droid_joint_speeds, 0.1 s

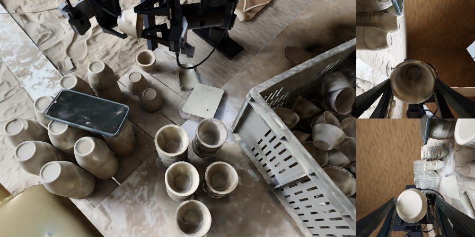R joints 32 103 52 48 -50 90, 321 145 198, 13 99 -3, -4 -2 -100, 66. L joints 26 49 13 35 57 -91, 283 190 207, 86 -52 -1, 1 1 100, 68. Camera 513 572 574, -30 -33 -89, -75 67 0

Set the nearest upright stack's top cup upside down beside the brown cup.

[0.08, -0.01, -0.02, 0.01, 0.08, 0.00, 0.34, 0.00, 0.00, 0.00, -0.01, 0.00, 0.00, 0.34]
